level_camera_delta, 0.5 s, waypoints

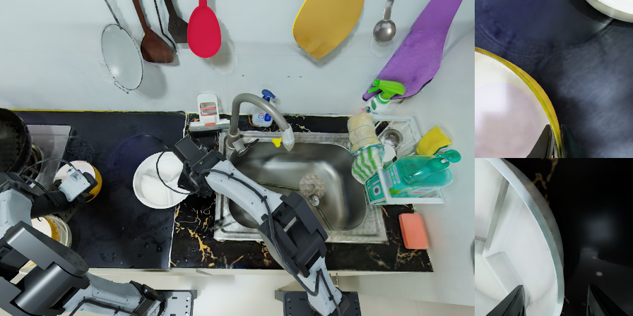R -133 779 269, -35 93 10, 90 37 -24, 42. L -430 751 230, 28 86 44, 70 13 -70, 7. Camera 1003, 1 90 43, 100 -1 0

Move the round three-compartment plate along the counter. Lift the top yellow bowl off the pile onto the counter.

R506515496497501495501 L511519492495501495535
